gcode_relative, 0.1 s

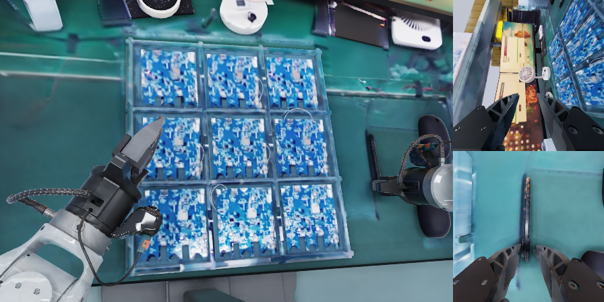R 278 -319 14, 22 0 -98, 0 -100 0, 29. L 335 178 211, 83 -55 -11, -10 4 -99, 33. Camera 158 199 717, 27 -22 -94, -6 -97 22

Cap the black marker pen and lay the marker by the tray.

T1 G91 G1 X-1.1 Y-0.3 Z4.6 A0.0 B0.0 C0.0 S29.7
T2 G91 G1 X0.0 Y0.0 Z0.0 A0.0 B0.0 C0.0 S33.9
